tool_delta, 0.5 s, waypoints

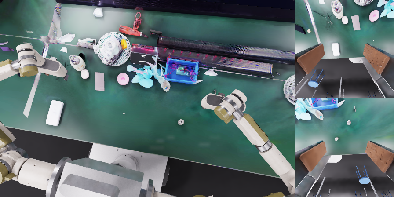R 295 1035 158, 0 100 2, 97 0 -25, 84. L -427 1046 320, -2 100 0, 97 2 -25, 84. Camera 1420, 0 98 19, 100 0 0

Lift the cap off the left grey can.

R484483550500500529493 L498501502
